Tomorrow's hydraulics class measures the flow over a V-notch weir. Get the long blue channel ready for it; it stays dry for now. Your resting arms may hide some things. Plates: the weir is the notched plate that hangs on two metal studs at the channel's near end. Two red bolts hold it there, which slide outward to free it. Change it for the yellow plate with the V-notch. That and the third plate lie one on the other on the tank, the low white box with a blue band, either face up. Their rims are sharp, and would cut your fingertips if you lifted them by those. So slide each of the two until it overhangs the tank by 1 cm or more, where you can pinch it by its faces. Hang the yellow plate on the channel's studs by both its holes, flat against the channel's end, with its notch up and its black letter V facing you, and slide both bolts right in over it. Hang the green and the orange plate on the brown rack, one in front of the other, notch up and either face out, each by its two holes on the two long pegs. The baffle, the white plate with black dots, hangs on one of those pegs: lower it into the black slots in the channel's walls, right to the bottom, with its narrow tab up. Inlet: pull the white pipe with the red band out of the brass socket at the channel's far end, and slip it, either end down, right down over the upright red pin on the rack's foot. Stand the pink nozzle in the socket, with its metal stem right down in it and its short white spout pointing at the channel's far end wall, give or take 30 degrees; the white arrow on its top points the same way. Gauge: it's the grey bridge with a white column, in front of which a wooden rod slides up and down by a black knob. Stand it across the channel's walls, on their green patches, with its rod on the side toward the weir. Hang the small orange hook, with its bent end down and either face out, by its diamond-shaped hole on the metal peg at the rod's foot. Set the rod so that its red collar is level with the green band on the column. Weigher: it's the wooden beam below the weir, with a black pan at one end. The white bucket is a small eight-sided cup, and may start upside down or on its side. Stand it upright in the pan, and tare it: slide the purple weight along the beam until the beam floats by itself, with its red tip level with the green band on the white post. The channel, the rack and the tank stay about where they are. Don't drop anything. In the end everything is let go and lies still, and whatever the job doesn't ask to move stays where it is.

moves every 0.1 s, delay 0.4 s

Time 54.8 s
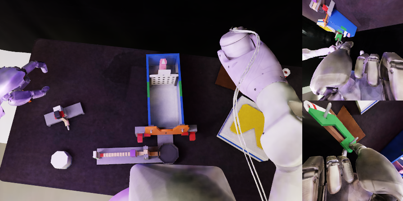C574 R581721352544588484462502407015e575638264 L420693320554579529487474596042e384638210

hold
R496492501 L523513490502510504486
R492485503 L545527481505521509486
R487480496501498502500 L553532478505524509494
R485479488501495503500 L553532479505524509500
R483483469501485507500 L553531479505524509500
